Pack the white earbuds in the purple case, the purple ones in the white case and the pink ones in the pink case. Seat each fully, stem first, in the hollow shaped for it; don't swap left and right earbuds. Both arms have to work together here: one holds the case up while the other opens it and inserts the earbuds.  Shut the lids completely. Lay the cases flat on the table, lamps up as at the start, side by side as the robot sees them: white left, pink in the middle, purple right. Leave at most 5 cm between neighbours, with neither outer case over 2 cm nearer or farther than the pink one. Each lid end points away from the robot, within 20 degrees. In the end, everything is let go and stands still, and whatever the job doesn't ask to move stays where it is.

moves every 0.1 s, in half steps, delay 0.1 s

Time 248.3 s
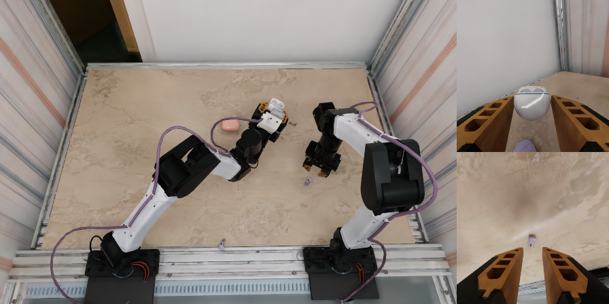C561 R571727356494599490585500447026 L540706406546492589588520457049

R496504494
R498504495
R498504495
R498504495
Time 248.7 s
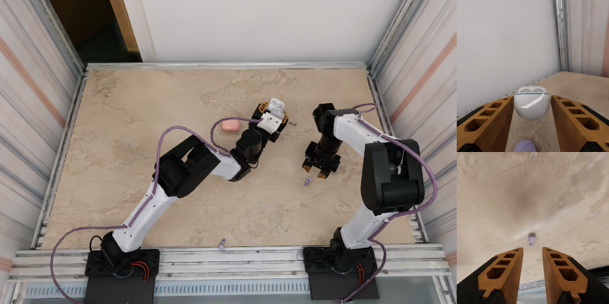C561 R571727356494599490584500446026 L540706406546492589588520457049

R498504495
R498504495
R498504495
R498504495
R500504496
R499504497
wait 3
R498506499501506498500
R498508499503512497500
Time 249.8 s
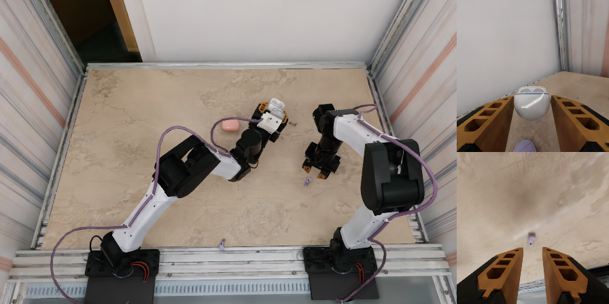C561 R571728355493599489584500445026 L540706406546492589588520457049

R499510502507522494500
R499510506512528492500
R497508512515528491500
R496504515517526492500
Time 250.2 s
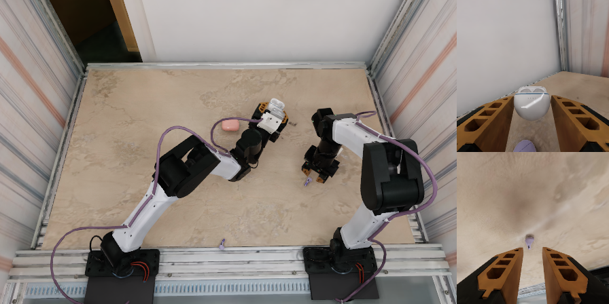C561 R570731353494599489578498437026 L540706406546492589588520457049

R498504519517518492500
R500504520516510494500
R503504519514504493500
R507504518514502493500
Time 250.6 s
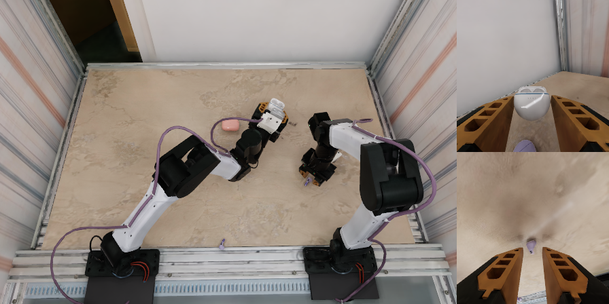C561 R569734353494599492571499430026 L540706406546492589588520457049

R508506517511502494500
R512506514509500493500
R512508514508500492500
R512510512508500492500
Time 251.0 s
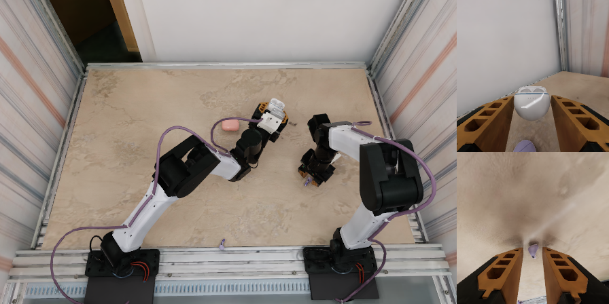C561 R568736354493600494571501429026 L540706406546492589588520457049

R511508509506500492500
R511506509503500493500
R511502509503500493500
R511502509503500493500
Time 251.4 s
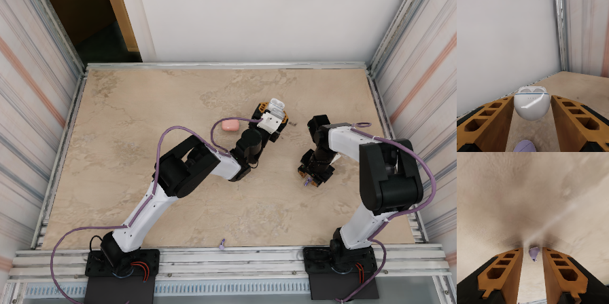C561 R568737354493600495570501429026 L540706406546492589588520457049

R511500509505498493500
R511500509505498493500
R511500509505498493500
R509500508505498493500
R509494508505498493500
R509488508505498493500
R513486510505498493500
R515486511505498493500
R515490511505498493500
R513492510505498493500
R513492510505498493500
R513492510505498493500
R513492510505498493500
R513492510505498493500
R513492510505498493500
R513492510503498493500
R513494510503498493500
R508492508504498495500
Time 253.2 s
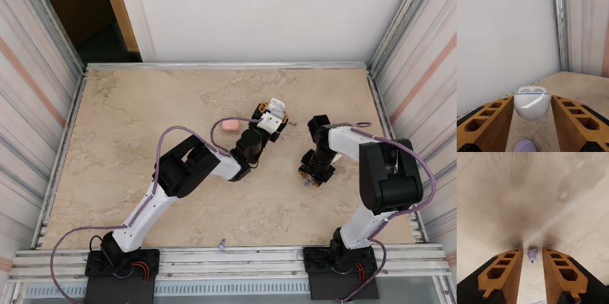C561 R570737355495600495570500429026 L540706406546492589588520457049

R501492507
R499494506
R499494506
R499492506
R499492506
R499492506
R499494506
R499494506
R499494506
R499494506
R499494506
R499494506
R498494506
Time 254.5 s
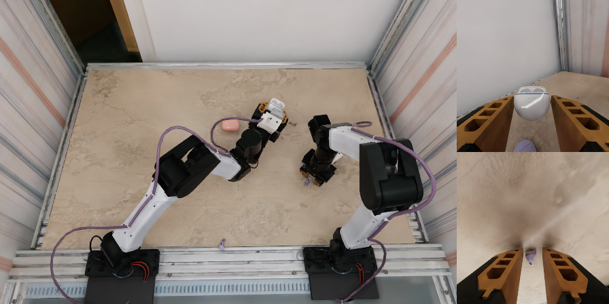C561 R571737355497600496571499429026 L540706406546492589588520457049

R496494505
R496494505
R494494504
R494494504
R494494504
R494494504
R494496504
R495496502
R495496502
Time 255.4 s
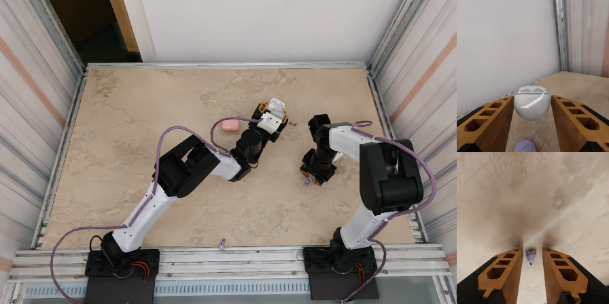C561 R571737355498600497571499430026 L540706406546492589588520457049

R493498501
R491500501
R489502500
R487504499
R489504500
R489504500
R489504500
R489504500
R492504499
R494504498
R494504498
R494504498
R494504498
R494504498
R494504498
R494504498
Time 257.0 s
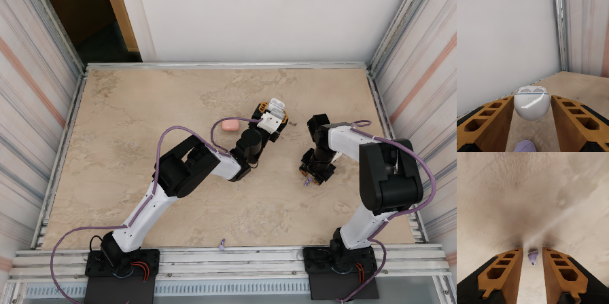C561 R570737356498600497571500430026 L540706406546492589588520457049

R495504496
R495504496
R496504494
R496504494
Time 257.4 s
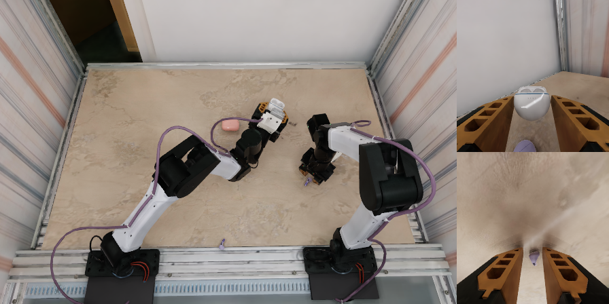C561 R570737356498600498571500430026 L540706406546492589588520457049

R496504494
R497504492
R497504492
R497504492
R497504492
R497504492
R497504492
R498502495
R497502497
hold
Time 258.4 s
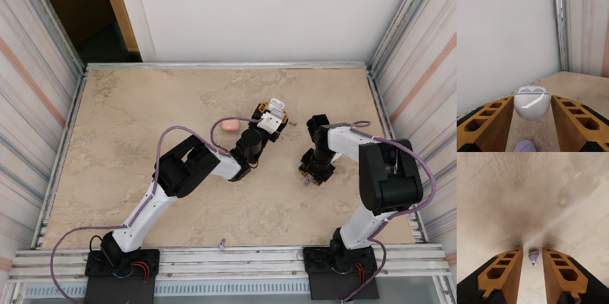C561 R570737356498600497571500429026 L540706406546492589588520457049

hold
R496504494
R495508491
R495508491
R497508492
R497508492497498501486
R497508492497498501486
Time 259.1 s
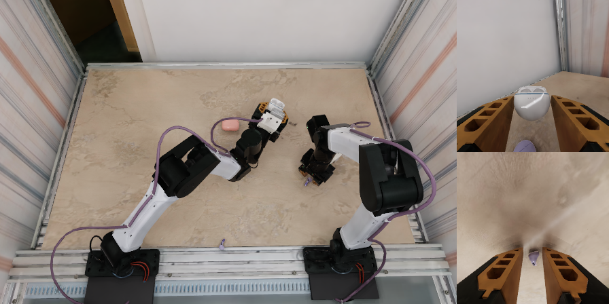C561 R570737356498600498570501429020 L540706406546492589588520457049

R498508490497498501492
R498508490
R497508492
R497508492
R498508490
R498508490
R497484492
R499460493
R500438500498500499500
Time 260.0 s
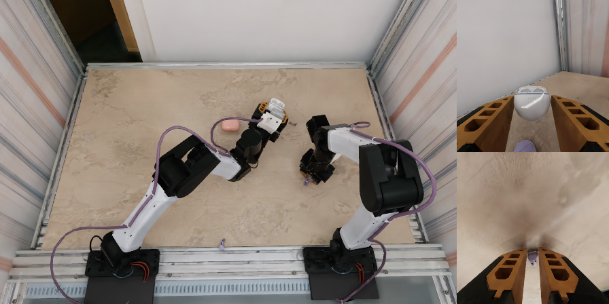C561 R570737355498600498571501429015 L540706406546492589588520457049

R504418511502502496500
R509410530506506492500
R516412535506508485500
R523422534506508481500
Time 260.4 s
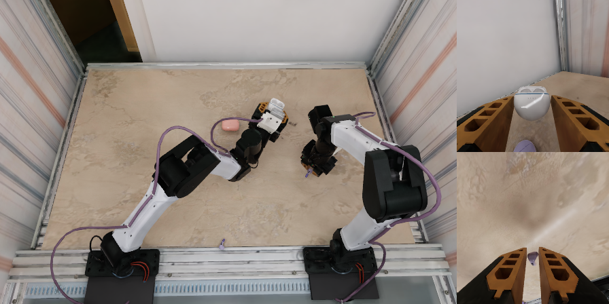C561 R569725361498600504569504428015 L540706406546492589588520457049

R530422532508510477500
R534422532508512475500
R536418537510514472500
R533438525508510477500
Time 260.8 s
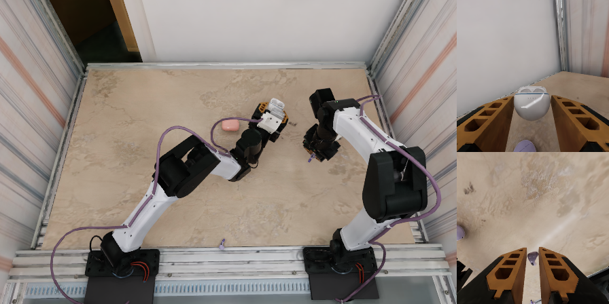C561 R570715368504599510566505425015 L540706406546492589588520457049

R534438521506512476500 L511500489500496500490
R538436518507514475500 L523498482
R539418530512516472500 L534496471503492499490
R534438523508512477500 L533496473502494501490
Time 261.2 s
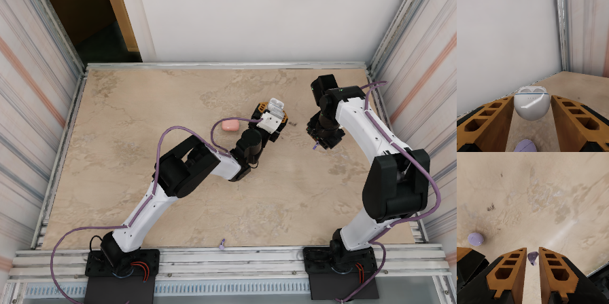C561 R573703374513597519562507422015 L540705405544492590589520459049

R536440518506512476500 L549494458502492501490
R538438514507514475500 L552500448501488503490
R541424522511516474500 L560502441501484503490
R534440517508514477500 L548512453499486506490
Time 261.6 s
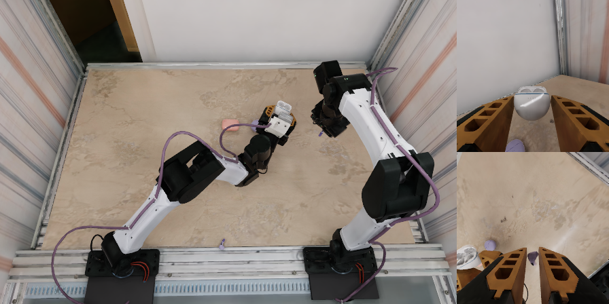C561 R576692378520594526558510419015 L548700398541488591591517462049

R537444511506514476500 L548522453501486509490
R538446508506514476500 L548534453502486512490
R537438509508516475500 L554536451503484512490
R535440509509514478500 L567536446509490510490
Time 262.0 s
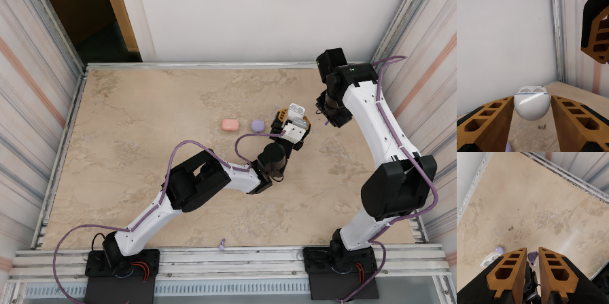C561 R578683380527591532554513417015 L555694391536483592593515467049

R532450507507514479500 L575534441515496511490
R529466504502510481500 L564532453516498509490
R525480502498508484500 L551524461519498506490
R522492501497506486500 L545518467522498505490
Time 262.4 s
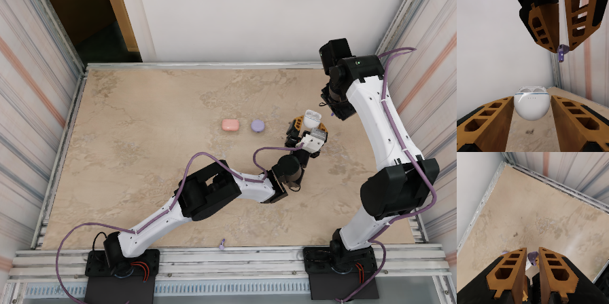C561 R580676381532588535551515415015 L564692383536476590593517467049

R519496502497504488500 L539518469520498504490
R516496503497504488500 L535526469517498505490
R516498503497504488500 L534532467515500506490
R516496503496502489500 L530542470509500508490
